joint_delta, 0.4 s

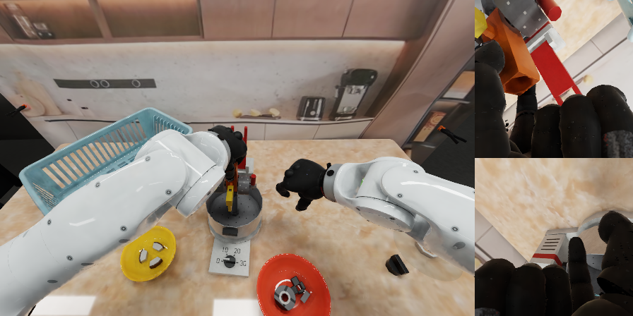R joints -51 -33 33 -107 -53 -11 29, 460 -154 157, -11 8 -99, -88 -48 6, 35, tips -9 -131 187, -8 -169 186, -10 -141 106, 3 -138 95, 18 -131 88. L joints 46 -65 -35 -108 73 16 -61, 490 9 246, -2 -22 -97, 100 -9 0, 25, tips -4 135 182, -2 171 178, -14 141 92, 4 140 85, 17 139 82. Camera 170 -9 615, 70 1 -71, 1 -100 0

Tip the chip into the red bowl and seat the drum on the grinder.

R461572509499499508435503t500500500i500500500l500500500 L506498505506503502507481t500500500i500501500m500500500
